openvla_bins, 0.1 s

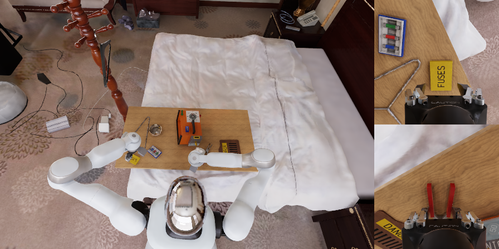R 120 223 1378, 23 11 97, -86 -44 25, 48. L -373 213 1315, -25 42 87, -46 74 -49, 71. Camera 1411, 2 -54 -84

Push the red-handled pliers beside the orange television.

128 128 128 128 128 128 112 128 128 128 128 128 128 182
